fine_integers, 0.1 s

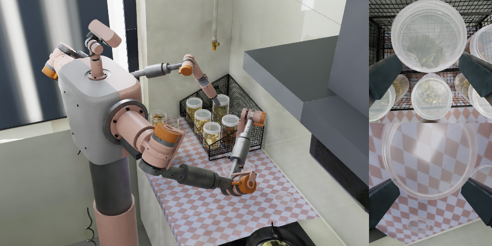R 505 -232 108, 0 0 -100, 72 69 0, 76. L 684 158 210, 47 -13 -87, -29 -96 -1, 72. Camera -549 -1267 1354, 49 67 -56, 81 -59 0
50461,-23233,10816,-12298,-28848,-19,7632,68435,15841,20984,29447,-4383,7738,7175

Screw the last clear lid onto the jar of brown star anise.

48382,-20425,14779,-7991,-30414,-42,6986,68302,15842,17574,29518,-4367,7640,6505
